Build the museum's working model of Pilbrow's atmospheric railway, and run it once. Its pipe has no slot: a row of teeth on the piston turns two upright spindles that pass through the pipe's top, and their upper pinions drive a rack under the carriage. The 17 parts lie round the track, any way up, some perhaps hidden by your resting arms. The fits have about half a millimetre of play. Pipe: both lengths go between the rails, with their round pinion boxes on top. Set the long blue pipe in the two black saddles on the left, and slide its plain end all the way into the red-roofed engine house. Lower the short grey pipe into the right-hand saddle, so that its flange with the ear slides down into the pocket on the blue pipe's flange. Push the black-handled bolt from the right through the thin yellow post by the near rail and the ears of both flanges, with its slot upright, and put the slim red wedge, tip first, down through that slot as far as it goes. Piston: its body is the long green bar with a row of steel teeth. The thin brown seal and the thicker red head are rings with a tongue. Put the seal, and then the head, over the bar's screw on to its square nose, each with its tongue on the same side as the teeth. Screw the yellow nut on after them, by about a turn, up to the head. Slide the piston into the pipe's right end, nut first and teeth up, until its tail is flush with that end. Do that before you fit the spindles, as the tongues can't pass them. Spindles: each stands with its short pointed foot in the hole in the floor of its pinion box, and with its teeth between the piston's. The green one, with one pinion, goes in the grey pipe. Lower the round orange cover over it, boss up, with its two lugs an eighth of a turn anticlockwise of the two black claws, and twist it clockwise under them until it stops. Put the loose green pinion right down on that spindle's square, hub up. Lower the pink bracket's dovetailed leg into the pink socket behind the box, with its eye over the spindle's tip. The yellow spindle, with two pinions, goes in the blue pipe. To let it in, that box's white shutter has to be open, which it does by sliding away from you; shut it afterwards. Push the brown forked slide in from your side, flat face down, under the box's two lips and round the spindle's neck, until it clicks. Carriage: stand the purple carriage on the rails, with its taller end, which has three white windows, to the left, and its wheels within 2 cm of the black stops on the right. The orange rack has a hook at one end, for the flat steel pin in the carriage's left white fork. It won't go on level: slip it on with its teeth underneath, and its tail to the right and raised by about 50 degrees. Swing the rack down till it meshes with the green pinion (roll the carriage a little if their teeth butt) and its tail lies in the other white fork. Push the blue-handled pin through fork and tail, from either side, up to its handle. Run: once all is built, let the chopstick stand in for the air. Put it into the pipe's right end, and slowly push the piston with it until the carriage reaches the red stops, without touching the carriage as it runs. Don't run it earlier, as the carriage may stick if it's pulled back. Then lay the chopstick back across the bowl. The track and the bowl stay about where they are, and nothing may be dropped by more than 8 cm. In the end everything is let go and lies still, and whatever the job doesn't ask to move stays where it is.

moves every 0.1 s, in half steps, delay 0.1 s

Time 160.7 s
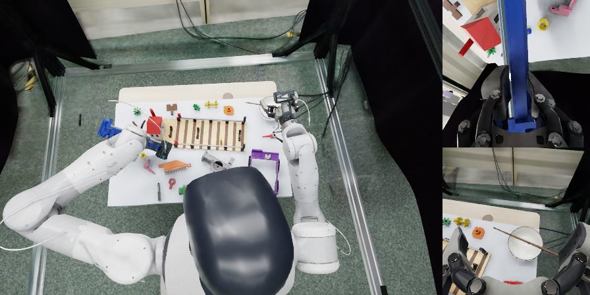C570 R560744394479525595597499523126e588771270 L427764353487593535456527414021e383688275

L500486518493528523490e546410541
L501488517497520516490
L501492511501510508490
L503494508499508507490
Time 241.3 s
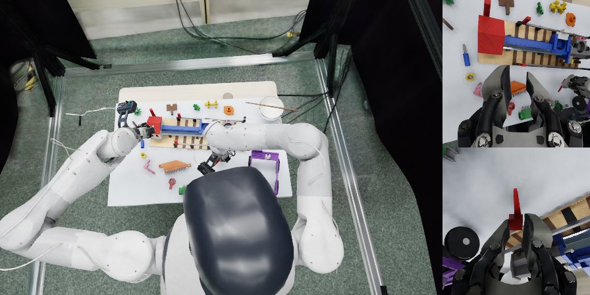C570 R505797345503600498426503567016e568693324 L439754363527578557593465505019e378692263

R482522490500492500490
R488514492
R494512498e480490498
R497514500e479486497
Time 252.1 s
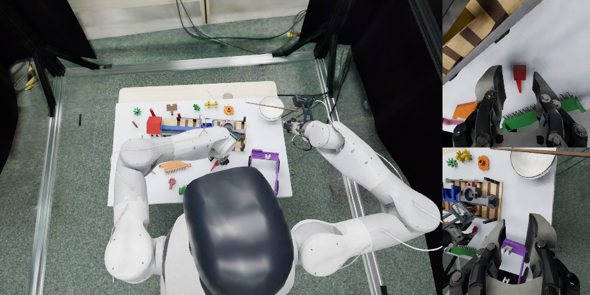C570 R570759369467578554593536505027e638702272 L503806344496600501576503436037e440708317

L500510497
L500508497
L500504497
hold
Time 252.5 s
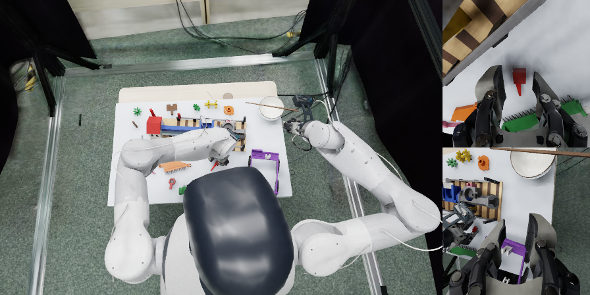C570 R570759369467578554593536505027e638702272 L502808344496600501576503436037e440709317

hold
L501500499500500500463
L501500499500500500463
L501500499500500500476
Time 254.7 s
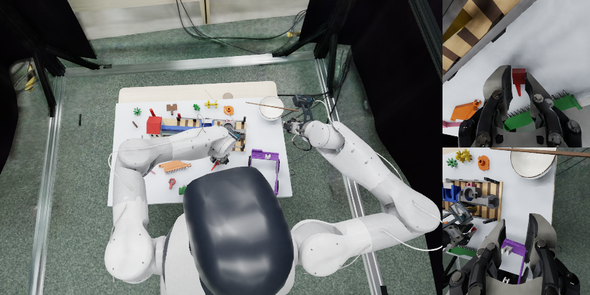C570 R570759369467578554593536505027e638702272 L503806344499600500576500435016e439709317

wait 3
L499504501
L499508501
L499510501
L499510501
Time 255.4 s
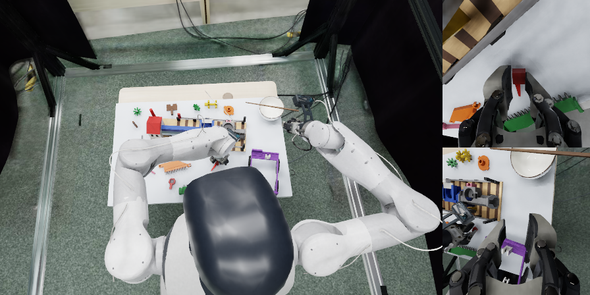C570 R570759369467578554593536505027e638702272 L503807344499600499576500435016e439709317

L499506501
hold
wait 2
L500500500500500500514
L500500500500500500512
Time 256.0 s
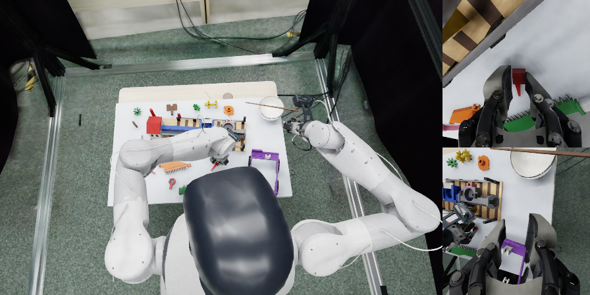C570 R570759369467578554593536505027e638702272 L503808344499600499576500435017e439710316

L500500500500500500510
hold
hold
hold
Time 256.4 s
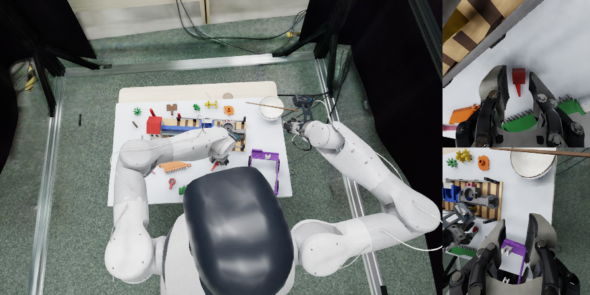C570 R570759369467578554593536505027e638702272 L503808344499600499576500435027e439710317

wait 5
L499476499501498499511
L497452500503496500511
L500460503503498500507
L503484503
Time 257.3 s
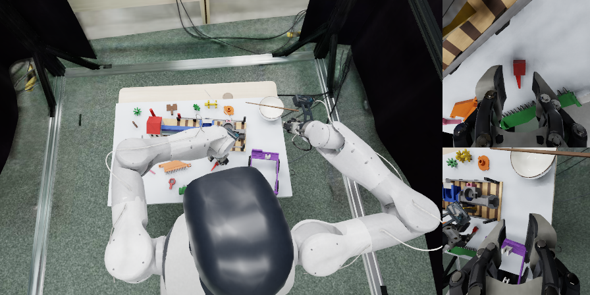C570 R570759369467578554593536505027e638702272 L503803344499600500577501437037e437707317

hold
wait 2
L500504500500500503500
L500510500502502507500
L500508500
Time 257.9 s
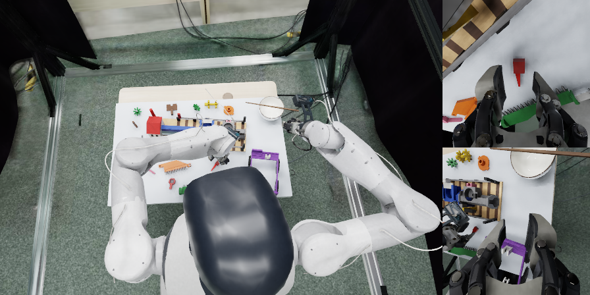C570 R570759369467578554593536505027e638702272 L503803344498600501577502436037e438707317

L499508499
L499512501
L500512500
L500514497
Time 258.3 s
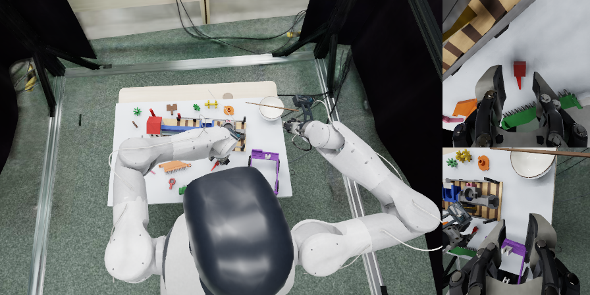C570 R570759369467578554593536505027e638702272 L503804344497600502577504436037e439707317

L500516500
L500514497
L500510497
L500510500
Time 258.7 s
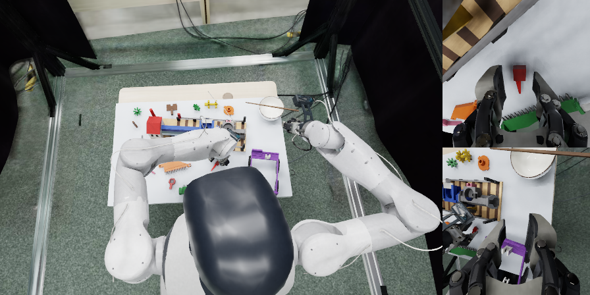C570 R570759369467578554593536505027e638702272 L503807344497600502577504436037e440709317

L500508500
L500504500
hold
hold
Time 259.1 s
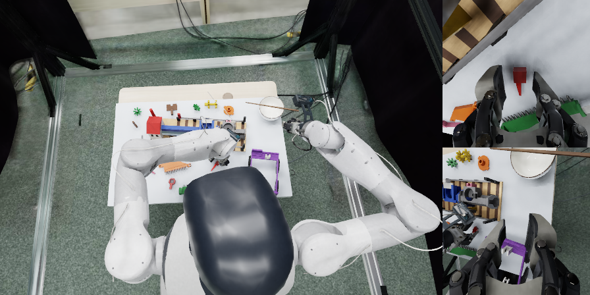C570 R570759369467578554593536505027e638702272 L503808344497600502577504436037e440709317

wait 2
L501502499500500500463
L501502499500500500463
L500502500500500500476
L500500500500500500485
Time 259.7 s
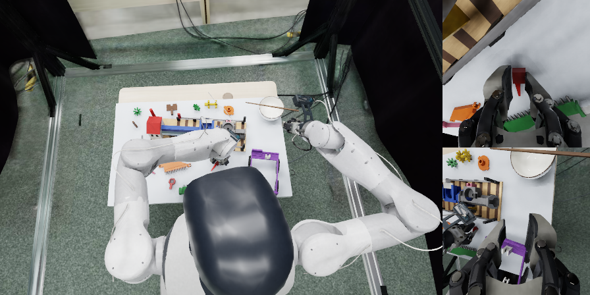C570 R570759369467578554593536505027e638702272 L503808344497600502577504436016e440709317

L500500500500500500485
L500500500500500500485
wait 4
L500478500
L500456500
L500462503500498494490
L500480503501496490490
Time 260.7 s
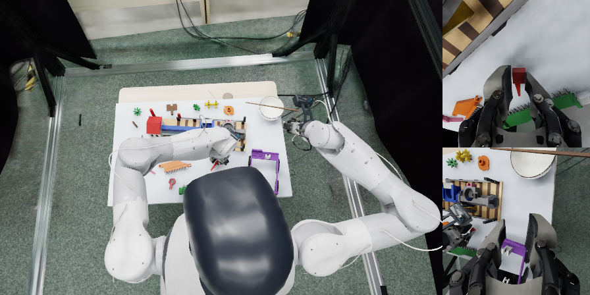C570 R570759369467578554593536505027e638702272 L503803344497600501577503436016e439707317

L500500500501498493490
L503510497
L500514497
L499516499
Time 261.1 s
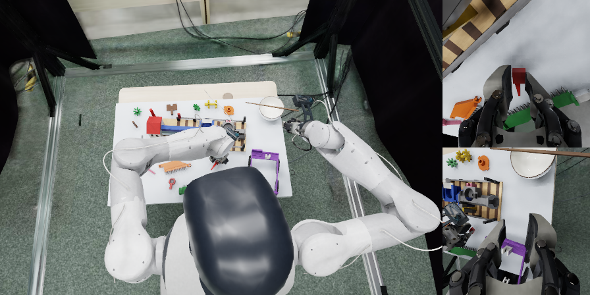C570 R570759369467578554593536505027e638702272 L503803344501600502577500437016e436707317

L500516500
L501512499
L500504500
hold
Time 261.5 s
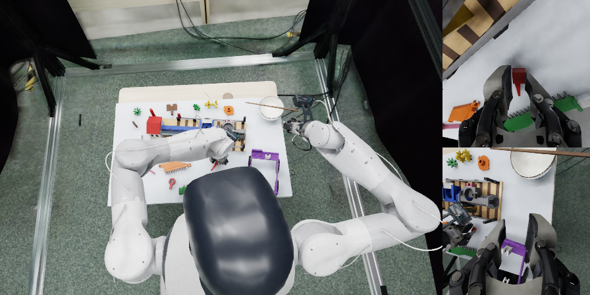C570 R570759369467578554593536505027e638702272 L503806344501600502577500437016e437709316

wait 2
L500504500
L500506500
L500508500
L500508500501500499490
L500508500
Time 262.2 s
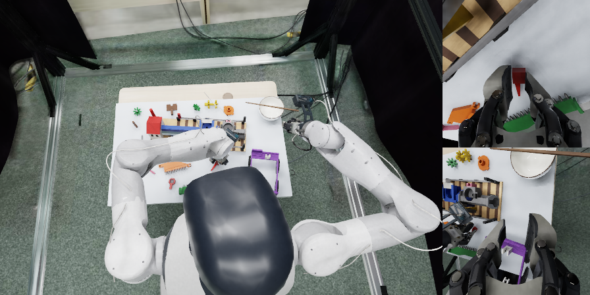C570 R570759369467578554593536505027e638702272 L503807344501600502577500437016e437709316

L500508497
L499504499
hold
hold
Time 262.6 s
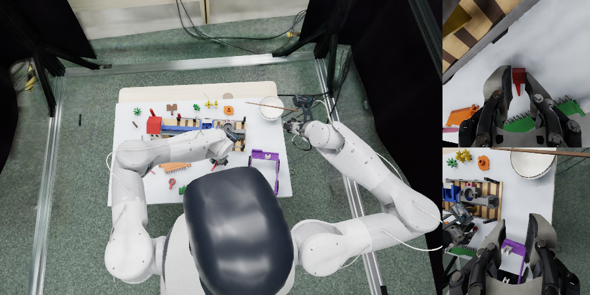C570 R570759369467578554593536505027e638702272 L503808344502600502577500437016e437710316

hold
L499502499501498501514
L499502499501498501512
L500500497500500500509
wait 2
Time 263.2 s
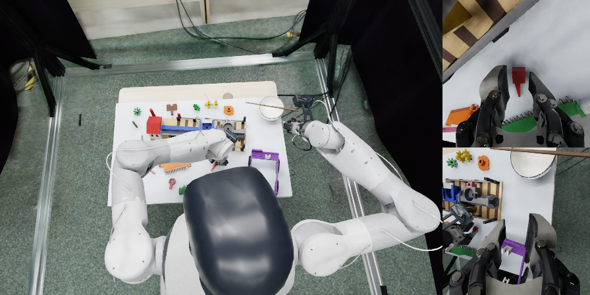C570 R570759369467578554593536505027e638702272 L503808344501600503578501437026e437710316

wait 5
L501476501499502501511
L501452501495502503511
L503462505497500503507
L500486506
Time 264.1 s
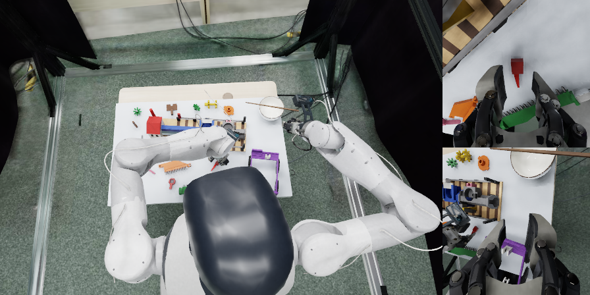C570 R570759369467578554593536505027e638702272 L503803344500600500577500437036e437707317

hold
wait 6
L501506501500500503500
L501512501502500507500
L501510501503500505500
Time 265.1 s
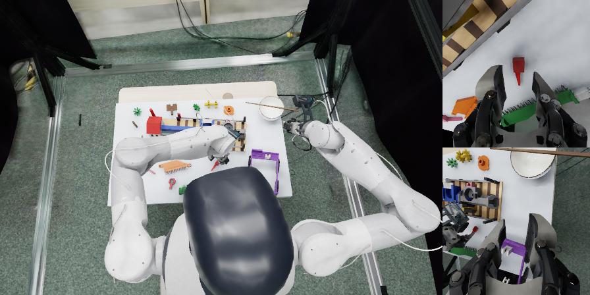C570 R570759369467578554593536505027e638702272 L503802344498600501578502437036e438707317

L501512499
L500516500
L501514499
L501514499
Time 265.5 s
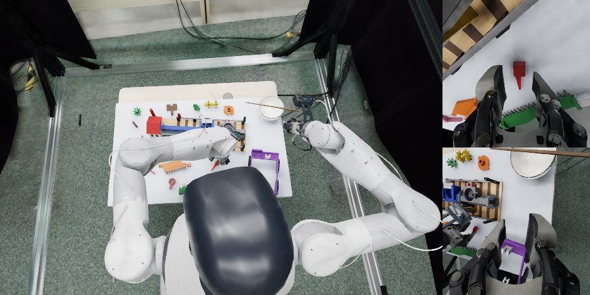C570 R570759369467578554593536505027e638702272 L503804344496600502578504437036e439707317

L501516499
L501514499
L501512499
L501512499
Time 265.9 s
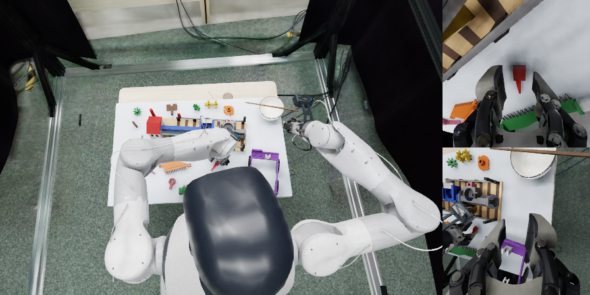C570 R570759369467578554593536505027e638702272 L503807344496600502578504437036e440709317

L501508499
L501504499
hold
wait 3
L503502500500500500464
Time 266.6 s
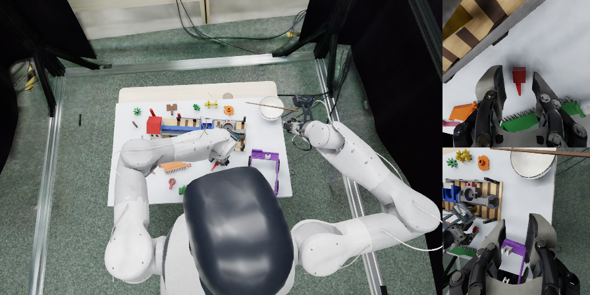C570 R570759369467578554593536505027e638702272 L503808344496600502578504437036e440709317

L501502501500500500464
L500500500500500500477
L500500500500500500485
L500500500500500500485
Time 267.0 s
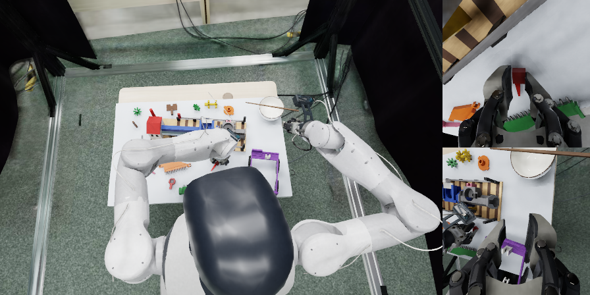C570 R570759369467578554593536505027e638702272 L503808344496600502578504437016e440709317

L500500500500500500485
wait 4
L500478500
L500456500
L501462501500498494490
L501482501499498492490
L500502500
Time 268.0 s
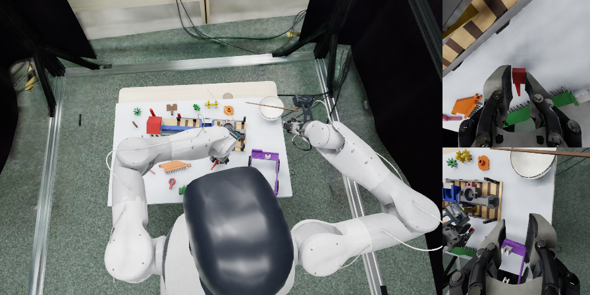C570 R570759369467578554593536505027e638702272 L503802344498600502578502437016e438707317

L501512499
L501516499
L500516500
L501516499
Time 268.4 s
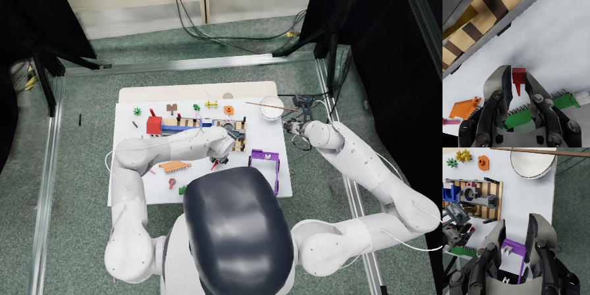C570 R570759369467578554593536505027e638702272 L503804344500600501578501438016e437708317

L499512499
L499504499
L500500500
hold
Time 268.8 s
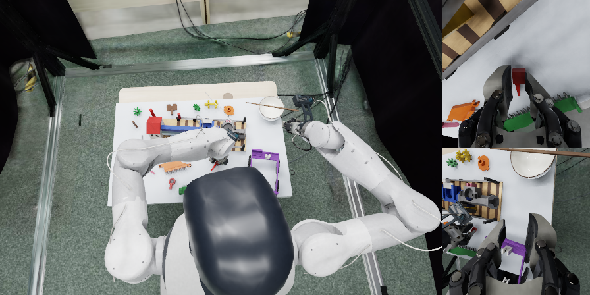C570 R570759369467578554593536505027e638702272 L503806344500600501578501438016e437709316

hold
L500504500
L500508500
L500510500501500499490
L500510500
L499508499
L500504500
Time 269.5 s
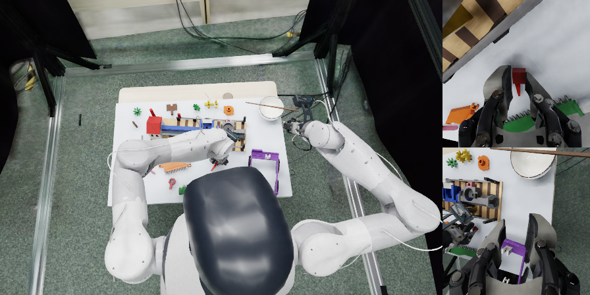C570 R570759369467578554593536505027e638702272 L503807344500600502578501438016e437710316

L500500500
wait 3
L500500500500500500514
L500500500500500500512
L500500500500500500509
hold
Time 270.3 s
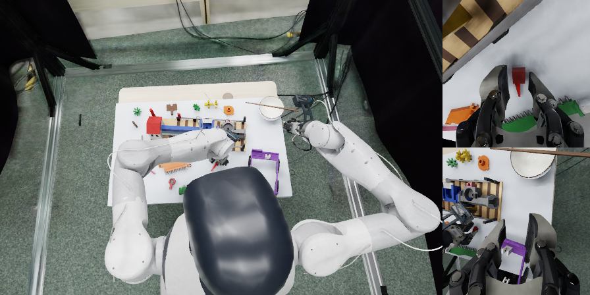C570 R570759369467578554593536505027e638702272 L503808344500600502578501438026e437710316

hold
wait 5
L500476500499502501511
L501452501496504502511
L503462505499502499507
